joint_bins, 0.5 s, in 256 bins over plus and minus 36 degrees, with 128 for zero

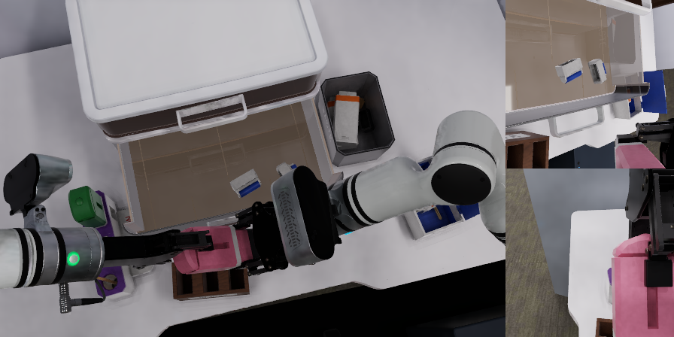R joints 28 108 -102 -104 65 85 -44, 261 19 247, 1 67 -75, 100 0 1, 44. L joints -25 -79 101 101 -100 -76 -30, 265 81 298, -2 -73 -68, 0 -68 74, 33. Camera 159 27 978, 27 -6 -96, -21 -98 0

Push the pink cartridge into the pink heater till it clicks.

129 128 127 128 128 128 129 0 126 134 126 132 127 126 121 2
